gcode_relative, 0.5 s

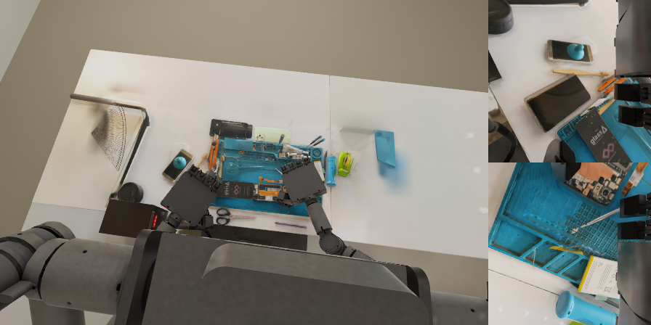R 303 -122 34, -16 -27 -95, -94 34 6, 72, tips -106 -35 153, -140 -108 147, -121 -131 149, -51 -80 42, -35 -101 41. L 209 220 151, 7 26 -96, 96 23 13, 76, tips -107 43 150, -142 125 146, -117 143 148, -47 84 40, -29 104 40. Camera 87 50 1035, 29 4 -96, 14 -99 0

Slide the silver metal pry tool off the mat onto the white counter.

T1 G91 G1 X-4.5 Y-2.8 Z0.2 A0.0 B-0.2 C0.1 S69.8
T2 G91 G1 X0.0 Y0.0 Z0.0 A0.0 B0.0 C0.0 S74.8
